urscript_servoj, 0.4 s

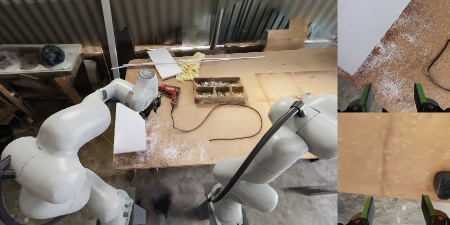R joints -41 17 -21 -121 5 139 -74, 276 -815 123, -2 -3 -100, 19 -98 3, 69. L joints -39 -13 8 -136 7 123 -78, 411 82 263, 6 6 -100, 69 -73 0, 60. Camera -133 -13 1112, 55 -1 -84, -5 -100 -3
servoj([-0.7146, 0.3010, -0.3589, -2.1201, 0.0940, 2.4190, -1.2977]) # right
rq_move(55) # right
servoj([-0.6737, -0.2353, 0.1343, -2.3700, 0.1258, 2.1509, -1.3535]) # left
rq_move(81) # left

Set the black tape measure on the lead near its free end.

servoj([-0.8215, 0.4547, -0.3372, -1.8918, 0.1773, 2.3143, -1.4251]) # right
rq_move(39) # right
